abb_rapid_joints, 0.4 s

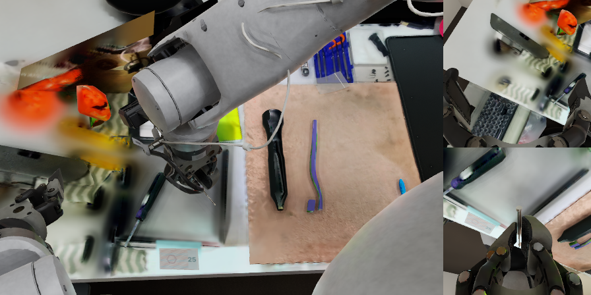R joints 17 -99 -52 -68 80 39 31, 410 12 76, -1 0 -100, 6 -100 0, 5. L joints 89 -85 -94 -126 79 -8 -63, 459 251 222, 81 -11 -57, -14 -99 -1, 121. Camera 74 194 842, 41 -28 -87, -57 -82 0
T_ROB_R: MoveAbsJ [17.1,-98.8,-51.9,-68.2,80.2,39.0,31.3], vmax, fine, tool0;
T_ROB_R: g_MoveTo 4.7;
T_ROB_L: MoveAbsJ [89.3,-84.9,-94.1,-126.4,78.7,-7.6,-62.9], vmax, fine, tool0;
T_ROB_L: g_MoveTo 120.6;

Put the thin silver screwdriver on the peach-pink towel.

T_ROB_R: MoveAbsJ [25.3,-93.8,-57.5,-85.9,64.7,23.3,32.2], vmax, fine, tool0;
T_ROB_R: g_MoveTo 0.0;
